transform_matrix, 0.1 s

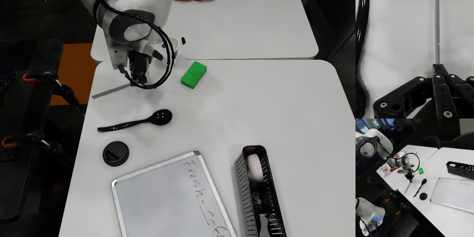R 453 109 51, -33 -9 -94, -26 97 0, 3. Camera 585 -363 682, 1 46 -89, 100 -5 -1
matrix: -0.907 -0.259 -0.333 0.453 -0.244 0.966 -0.087 0.109 0.344 0.002 -0.939 0.051; gripper: 0.003

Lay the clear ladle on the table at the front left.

matrix: -0.906 -0.262 -0.333 0.450 -0.248 0.965 -0.083 0.111 0.343 0.007 -0.939 0.036; gripper: 0.000
